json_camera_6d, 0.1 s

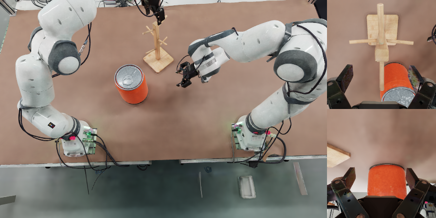R 82 -185 1146, -65 26 71, 5 95 -31, 84. L -51 -468 963, 2 32 95, 68 70 -24, 83. Camera 1137, -2 -32 -95
{"right": {"position": [0.082, -0.185, 1.146], "rotation": [0.755, 0.171, 0.633, 0.045, 0.950, -0.310], "gripper": 0.084}, "left": {"position": [-0.051, -0.468, 0.963], "rotation": [0.737, -0.644, 0.205, 0.676, 0.695, -0.244], "gripper": 0.083}}

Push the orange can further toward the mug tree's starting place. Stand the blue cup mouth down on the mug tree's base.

{"right": {"position": [0.126, -0.204, 1.134], "rotation": [0.766, 0.151, 0.625, 0.080, 0.943, -0.325], "gripper": 0.084}, "left": {"position": [-0.048, -0.456, 0.934], "rotation": [0.800, -0.563, 0.205, 0.599, 0.755, -0.267], "gripper": 0.083}}
